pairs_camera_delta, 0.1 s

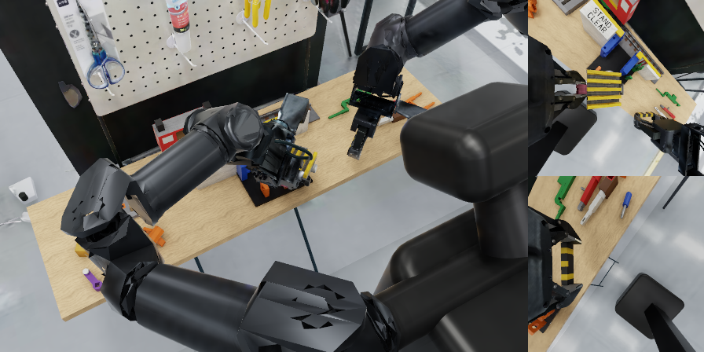R 235 -77 1147, -4 59 81, -43 72 -55, 78. L 47 9 988, 17 27 95, 92 29 -25, 20. Camera 1080, 0 -56 -83

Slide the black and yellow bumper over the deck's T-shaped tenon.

R: position x=-17 y=-2 z=-14 rotation rx=-0.5 ry=-5.9 rz=-6.9 grip=-41 | L: position x=+0 y=+0 z=+0 rotation rx=+0.0 ry=+0.0 rz=-0.1 grip=-20
